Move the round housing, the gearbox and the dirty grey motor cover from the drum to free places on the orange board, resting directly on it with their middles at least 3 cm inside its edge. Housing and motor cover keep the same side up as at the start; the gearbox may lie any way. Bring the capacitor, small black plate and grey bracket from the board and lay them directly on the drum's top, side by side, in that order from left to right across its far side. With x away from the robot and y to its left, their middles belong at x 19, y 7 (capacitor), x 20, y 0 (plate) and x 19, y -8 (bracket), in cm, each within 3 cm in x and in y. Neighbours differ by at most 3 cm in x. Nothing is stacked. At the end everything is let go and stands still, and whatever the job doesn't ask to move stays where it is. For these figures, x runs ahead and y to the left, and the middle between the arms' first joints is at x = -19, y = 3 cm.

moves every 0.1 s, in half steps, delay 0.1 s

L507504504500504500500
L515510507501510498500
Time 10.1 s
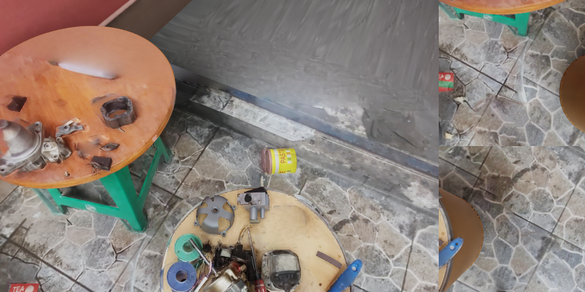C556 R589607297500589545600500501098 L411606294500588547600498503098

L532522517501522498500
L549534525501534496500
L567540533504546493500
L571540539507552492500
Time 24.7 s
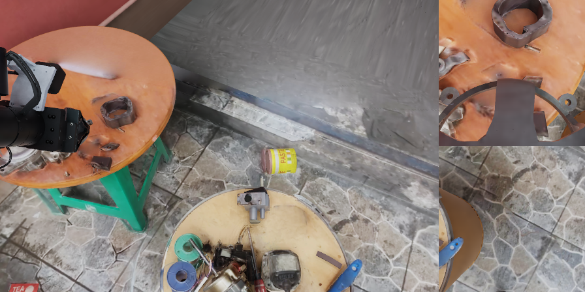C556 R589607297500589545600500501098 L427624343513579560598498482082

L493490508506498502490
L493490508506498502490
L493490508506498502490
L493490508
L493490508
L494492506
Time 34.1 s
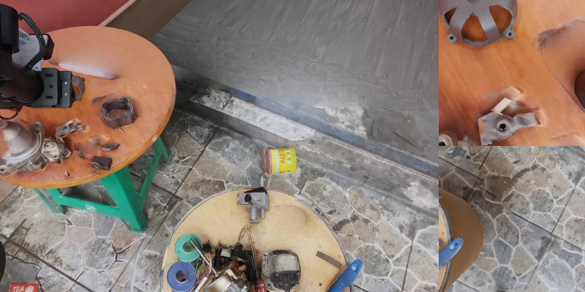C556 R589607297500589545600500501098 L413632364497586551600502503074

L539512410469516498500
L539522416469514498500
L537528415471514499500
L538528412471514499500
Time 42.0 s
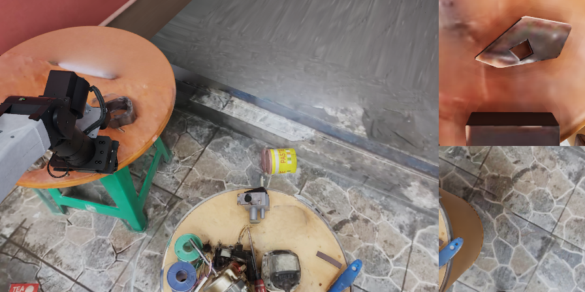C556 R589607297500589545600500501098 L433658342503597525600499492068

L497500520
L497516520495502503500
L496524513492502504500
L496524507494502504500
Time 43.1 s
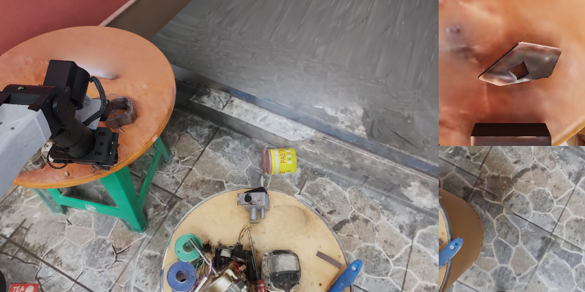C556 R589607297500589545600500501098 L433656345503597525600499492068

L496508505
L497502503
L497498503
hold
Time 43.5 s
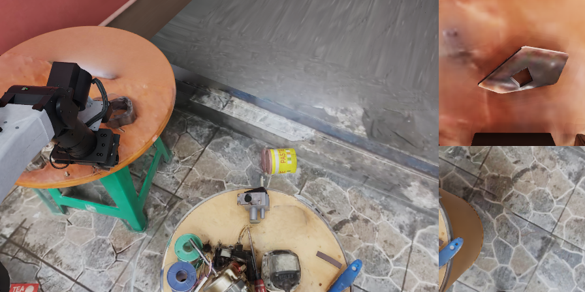C556 R589607297500589545600500501098 L433658345502597524600500492068

L497498501
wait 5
L499498502500500500460
L499498502500500500460
L499498502500500500460
L500500500500500500462
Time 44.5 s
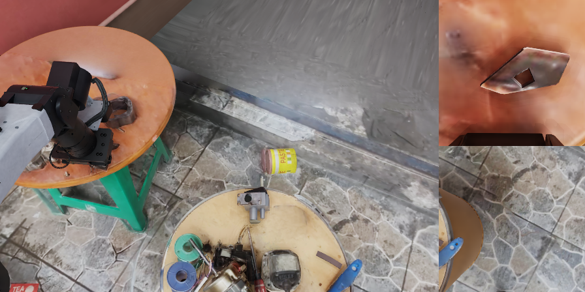C556 R589607297500589545600500501098 L433658345502597524600500491039

L500500500500500500462
L500500500500500500462
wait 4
L500474500
L500448500
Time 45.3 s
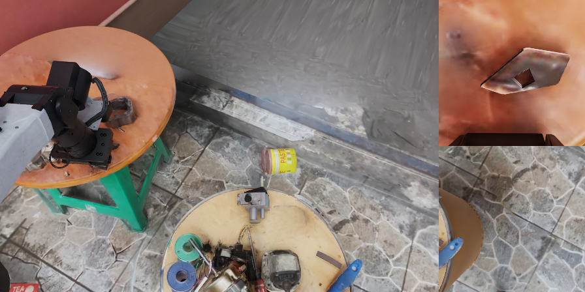C556 R589607297500589545600500501098 L433657345502597524600500491039

L516418495500504500490
L530406485497508501490
L556446466493514502490
L575490453489518502490
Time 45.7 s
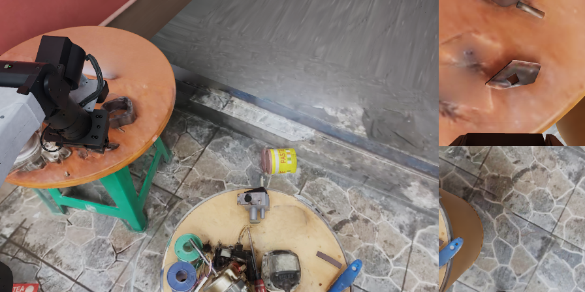C556 R589607297500589545600500501098 L435643348502595530599501489039

L582524443485520501490
L558514458491514501490
L555500468498512499490
L558492473505512497490
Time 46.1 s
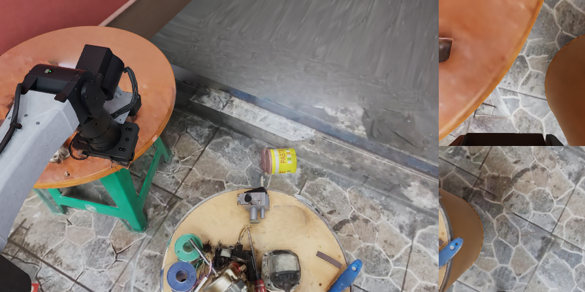C556 R589607297500589545600500501098 L449647341504598521598501478039

L572496469505516497490
L561488476508514496490
L565486482510514495490
L563486481510514495490
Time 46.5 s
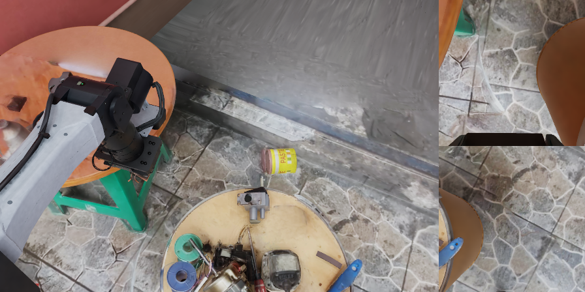C556 R589607297500589545600500501098 L459651336505598519595501469039

L573490476508516494490
L560486480508512496490
L565488477508512496490
L566492478506512496490
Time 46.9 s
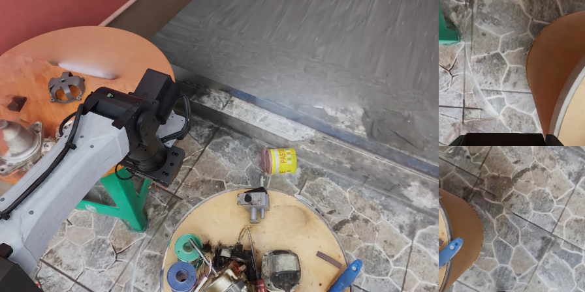C556 R589607297500589545600500501098 L470652333507598519592501460039

L574498474506514496490
L560498480504510495490
L560506480504510495490
L561516481501512496490
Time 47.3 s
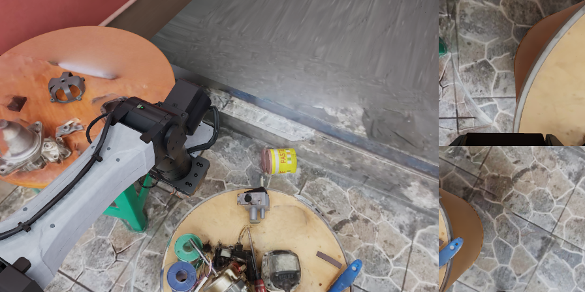C556 R589607297500589545600500501098 L481652329510597521587501451039

L573524476501514496490
L560524480499512497490
L552546484499514497490
L541560493499514497490
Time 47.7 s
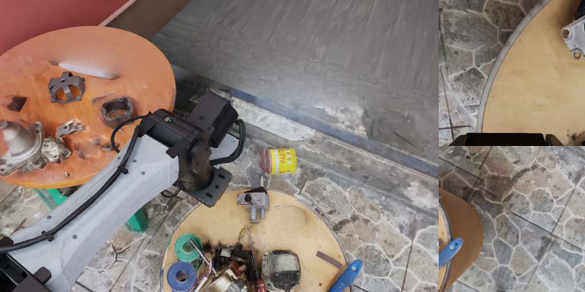C556 R589607297500589545600500501098 L491654325512597520583501444039

L539568496499516497490
L527572501499516497490
L523564499499514497490
L515554499499512496490
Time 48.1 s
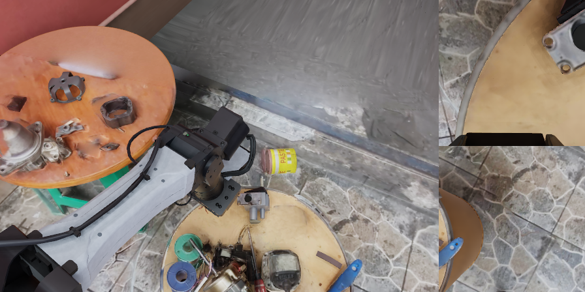C556 R589607297500589545600500501098 L494663325512597519579502439039

L514542503500510494490
L512538502500508494490
L510530501499506496490
L506528500
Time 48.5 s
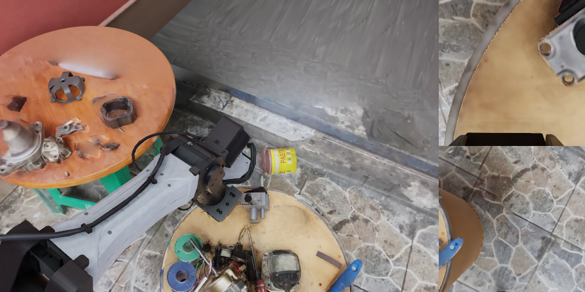C556 R589607297500589545600500501098 L495668325514597520576502435039

L505528497
L504532495
L504534495
L504534495
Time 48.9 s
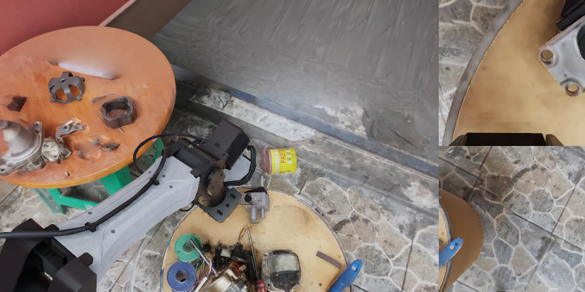C556 R589607297500589545600500501098 L496671326514597520576502435039

L504526495
L504520495
L504516495
L504516495
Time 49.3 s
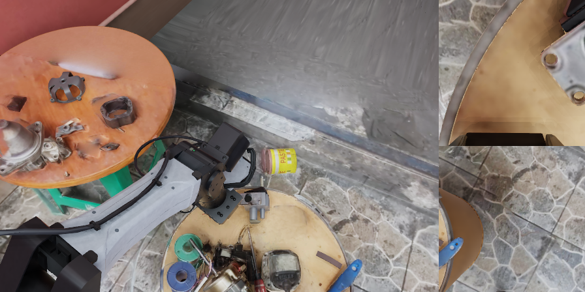C556 R589607297500589545600500501098 L496672326514597520576502435039

L503516492
L503516492
L503516492
L503516492
L503516492
L503514492
L502510494
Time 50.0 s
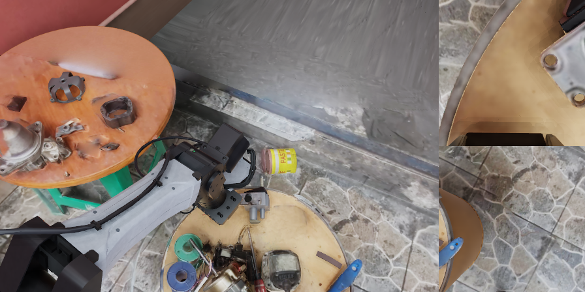C556 R589607297500589545600500501098 L496673326515597520576502435039

L502510494
L501508496
L501508496
L501506496
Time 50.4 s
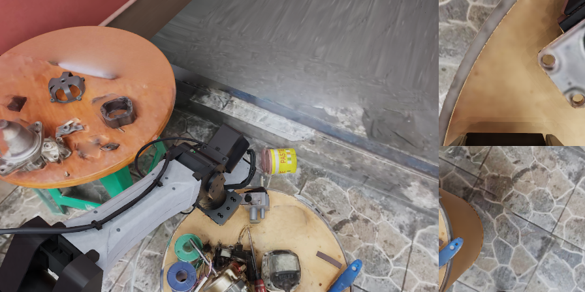C556 R589607297500589545600500501098 L496674325515597519576501434039

L501506496
L501506496
L501506496
L501506496
L499506497
L501504498
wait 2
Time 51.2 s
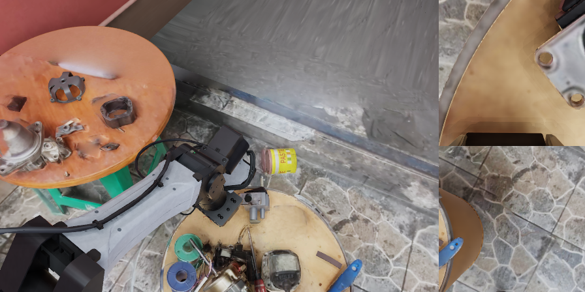C556 R589607297500589545600500501098 L496674325515597519575501434039

hold
L500500500500500500526
L500500500500500500526
L500500500500500500524
hold
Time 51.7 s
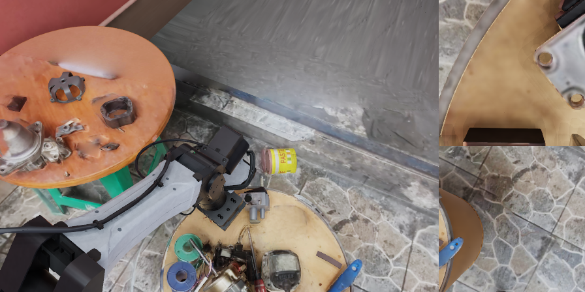C556 R589607297500589545600500501098 L496674325515597518575501434063

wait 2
L498476499
L497452497
L495416496501504496500
L496384501504510493500
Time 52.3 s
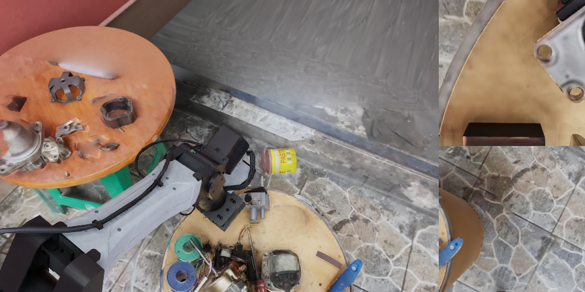C556 R589607297500589545600500501098 L496673324515597517575500434064

L496392505508522484500
L497406509512532477500
L494426513513538473500
L492446516516542472500
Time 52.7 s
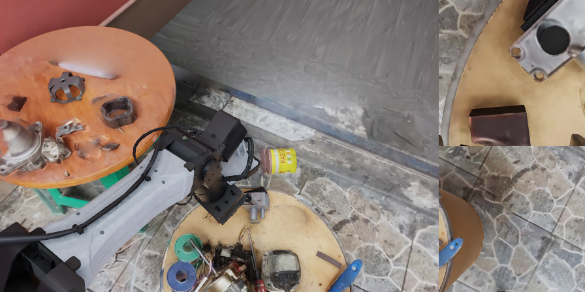C556 R589607297500589545600500501098 L497664324523596517568497426064

L499456516517546470500
L507452517520548467500
L512444521520548465494
L512438521523548463494
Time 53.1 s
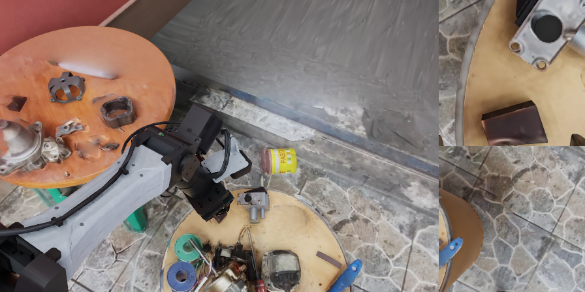C556 R589607297500589545600500501098 L495664326536592513551492415063

L512436521523548463500
L511440518523550463500
L509444516521550463500
L511446518521550463500
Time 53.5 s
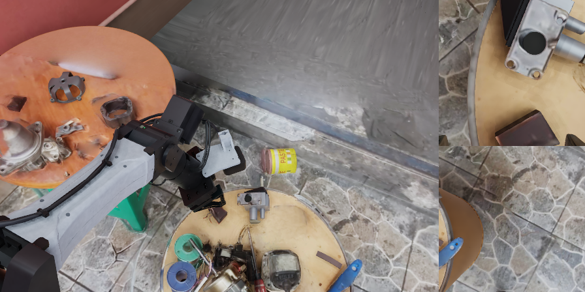C556 R589607297500589545600500501098 L495661328551585509531491405059

L513454519520550465500
L514468513516550465500
L516488497508538475500
L515496488504524482500
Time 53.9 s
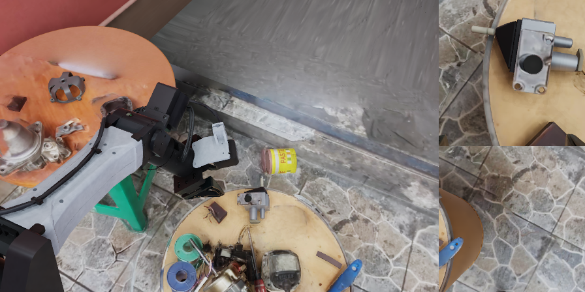C556 R589607297500589545600500501098 L497657332565576503508497400059

L514496484502514488500
L513496487501508490500
L512498489501506492500
L513498492503504492500
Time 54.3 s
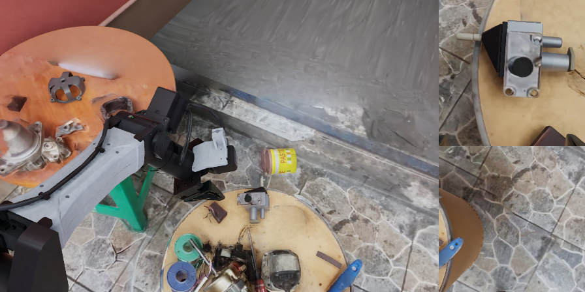C556 R589607297500589545600500501098 L498659331567574499502498400059

L515498492503504492500
L513494492503504492500
L513486494503504492500
L509482497502502494500
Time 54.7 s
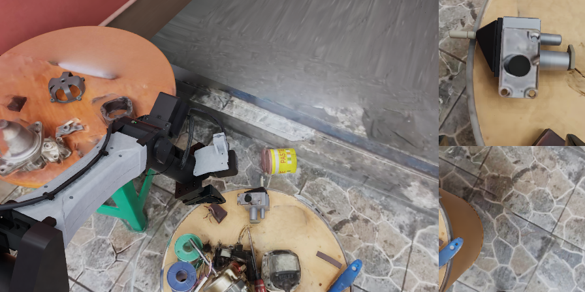C556 R589607297500589545600500501098 L498661330568574499501498400059

L508480496500502494500
L508482494500502494500
L508482494500502494500
L508480494500502494500
L508482494500502494500
L525494494500504494500
L540506494500504494500
L553520495500504494500
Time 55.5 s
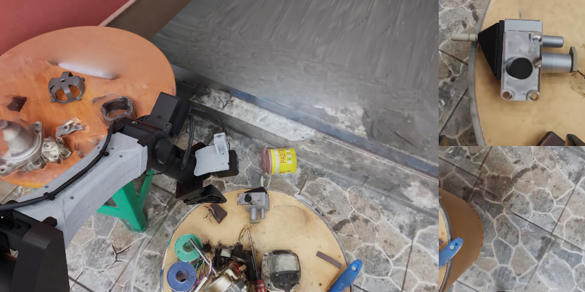C556 R589607297500589545600500501098 L499661330568573500500499400059

L554528497497504495500
L540520501
L530512506
L526500511504498495500
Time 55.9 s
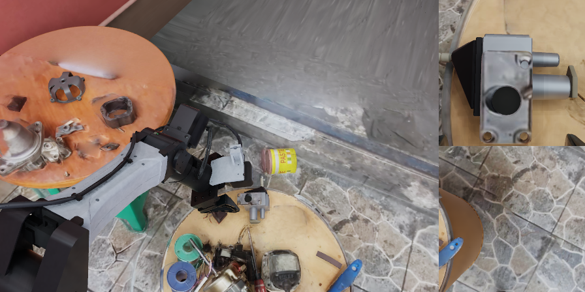C556 R589607297500589545600500501098 L506668328568573496497497400059

L525498513504498493500
L522498510504498495500
L519504506
L517504506
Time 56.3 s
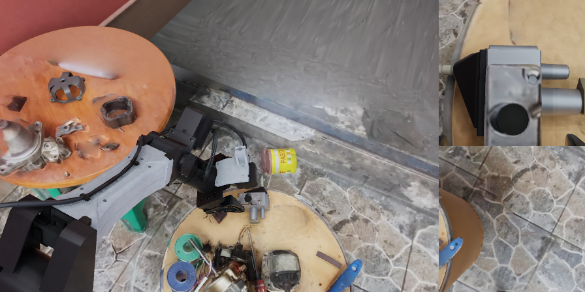C556 R589607297500589545600500501098 L509669329569572497497499400059

L518508504
L516512503
L514510503
L509504503
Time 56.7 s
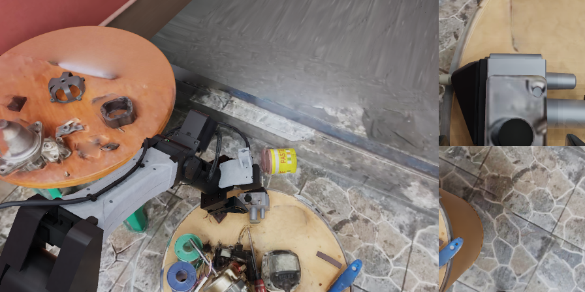C556 R589607297500589545600500501098 L511671329570572497497499400059

L507498504
L505496504
L503496503
L503498503
L503498503
L503498503
L503498503
L503498503498498499460
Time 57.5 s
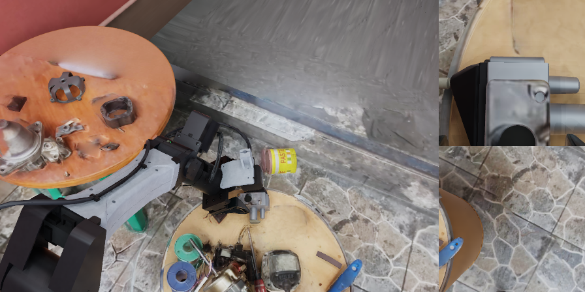C556 R589607297500589545600500501098 L511672329570572498497499400059

L503496503500498500460
L503496503500498500461
L503496503500498500464
L503496503500500500464
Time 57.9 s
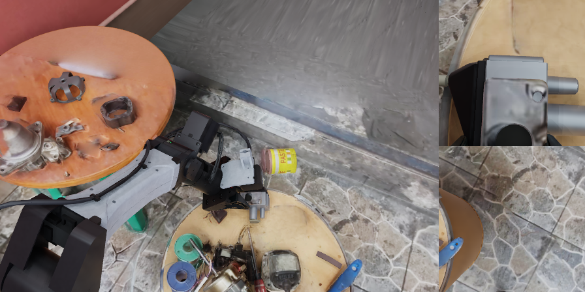C556 R589607297500589545600500501098 L511672329570571497498499400037

L503496503500500500464
L501496503
L501496503
L502496501
L502496501
L502496501
L501496503
L501496503
L502496501
L502470501
L501446503
L499408504500498500490
L496376507503496499490
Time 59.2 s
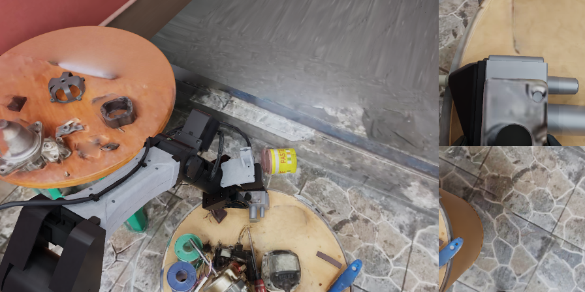C556 R589607297500589545600500501098 L511670329569572497498498400037

L478378522504480495490
L459384535506466494490
L446398547509456492490
L437410563513448492490
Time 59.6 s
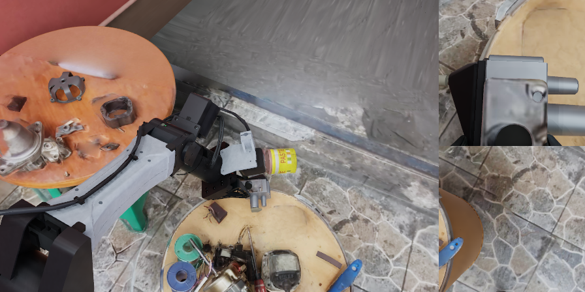C556 R589607297500589545600500501098 L509660331568573501506496400037

L437422574516444491490
L441428575518444491490
L445424576520444490490
L446416579523444489490
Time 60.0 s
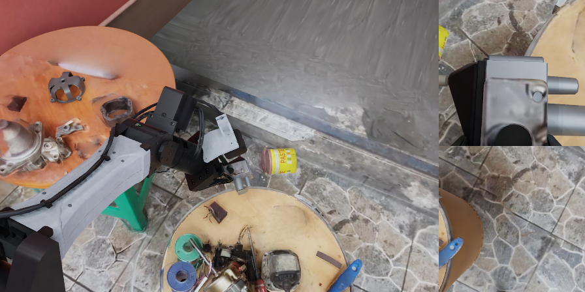C556 R589607297500589545600500501098 L500657339564574519531497405037

L444412578525442487490
L443408580525442487490
L442408579525442487490
L441408581527442490490
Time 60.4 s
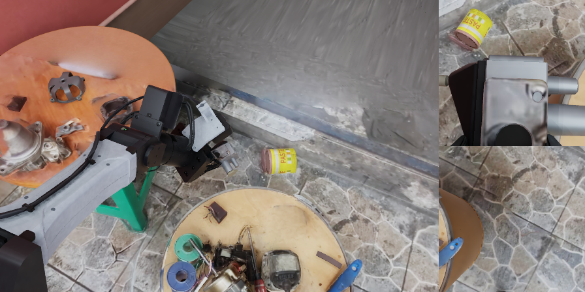C556 R589607297500589545600500501098 L493655347557573537555500416037

L438410578527440490490
L434408577527440490490
L433406574527440490490
L430404576528440491490
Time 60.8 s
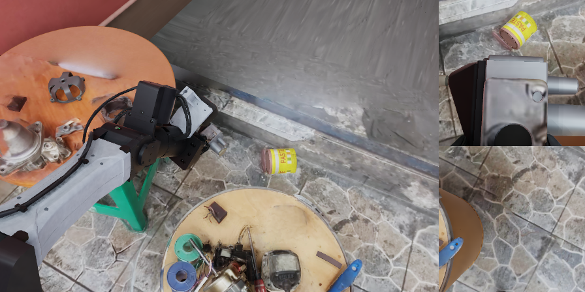C556 R589607297500589545600500501098 L486653355545572553574502433037

L430400578528440491490
L429394579530438491490
L429390586533438490490
L426398587530438491490
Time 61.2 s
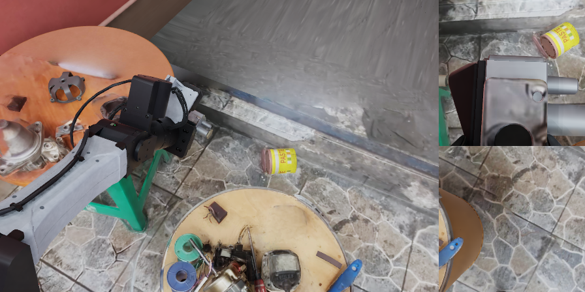C556 R589607297500589545600500501098 L478649362530570565589505455037

L423414584528438493490
L418432580523436493490
L417452571519436494490
L418458567516436495490
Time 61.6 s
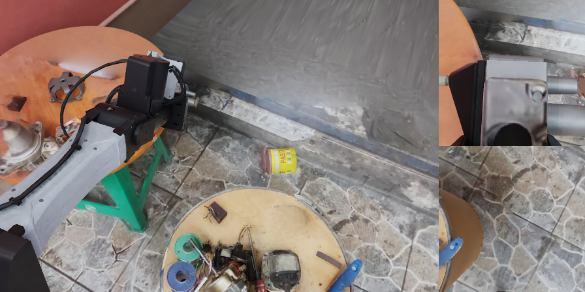C556 R589607297500589545600500501098 L470641373512563577598505480037

L426476562516436495490
L433488555518436496490
L440508547516436497490
L449514540516440497490
